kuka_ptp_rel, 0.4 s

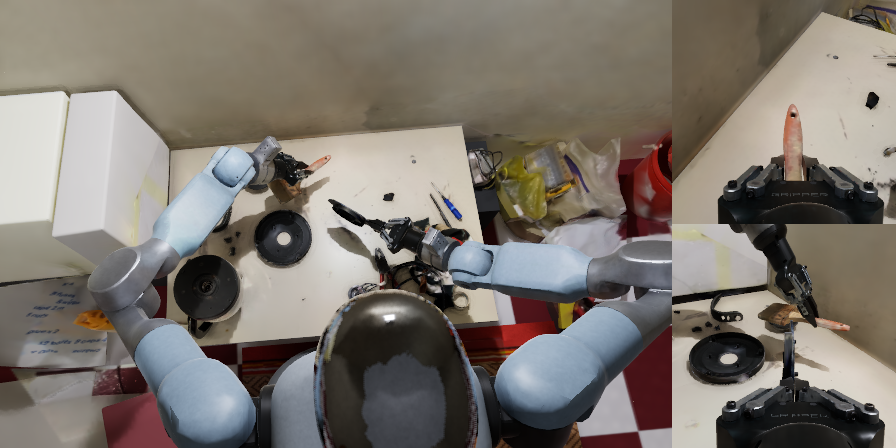R joints -2 33 -80 103 52 12 14, 443 -56 144, 57 68 -46, 79 -60 10, 2. L joints 2 -55 47 -64 -42 25 31, 618 82 106, 31 -55 -77, -87 -50 0, 20. Camera 23 41 1329, 33 -1 -94, -8 -100 -2

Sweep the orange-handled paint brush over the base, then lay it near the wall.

R: PTP_REL {A1 0.24, A2 4.31, A3 -2.20, A4 1.06, A5 -17.73, A6 -13.56, A7 11.37}
R: GRIP(0.0)
L: PTP_REL {A1 0.41, A2 -11.60, A3 0.61, A4 16.20, A5 3.19, A6 -1.77, A7 0.30}
L: GRIP(0.0)
